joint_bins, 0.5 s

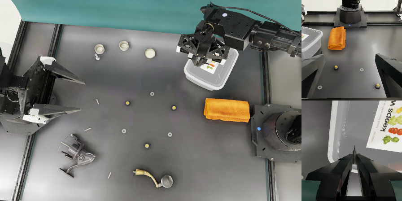R joints -33 9 13 0 69 71, 201 -145 111, -1 -2 -100, -23 -97 3, 3. L joints 0 -54 66 0 -6 0, -3 174 286, 0 -99 -11, -100 0 1, 61. Camera -118 -21 722, 26 4 -96, 10 -99 -1

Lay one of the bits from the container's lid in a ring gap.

130 129 127 128 129 128 0 128 128 128 128 128 128 255
